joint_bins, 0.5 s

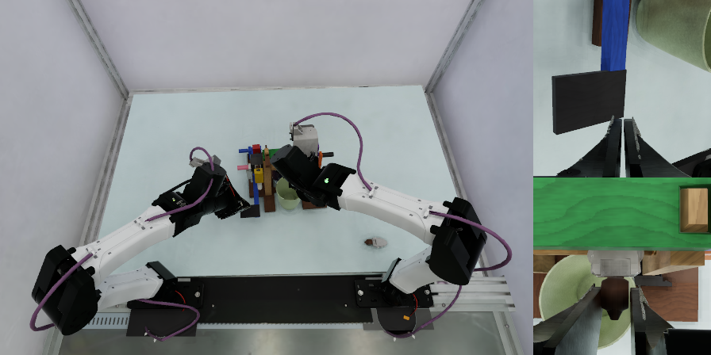R joints 54 85 67 -32 38 35, 288 -62 175, 80 4 -59, 7 -100 2, 14. L joints -39 63 38 -20 0 -59, 219 89 120, 55 -45 -70, 15 -78 61, 0. Camera -185 7 961, 50 2 -87, 0 -100 -3

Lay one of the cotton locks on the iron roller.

128 128 128 127 128 128 0 128 128 128 128 128 128 0
